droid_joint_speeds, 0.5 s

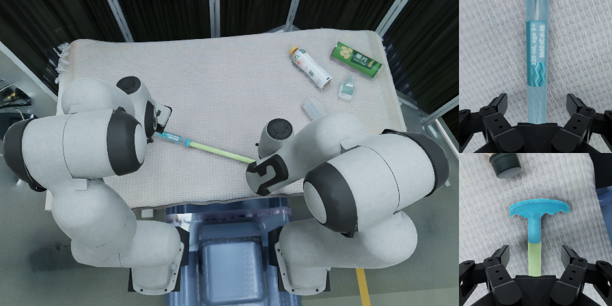R joints -1 1 22 -170 -4 171 86, 291 -136 35, -1 -1 -100, -95 30 1, 67. L joints -1 12 5 -151 -4 162 71, 423 282 39, 0 0 -100, -95 32 0, 78. Camera -27 6 1123, 31 -1 -95, 0 -100 1

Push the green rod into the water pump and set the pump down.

[0.03, 0.10, -0.12, 0.02, -0.31, 0.07, 0.21, 0.74, 0.01, 0.06, -0.01, 0.00, -0.01, 0.07, 0.01, 0.61]
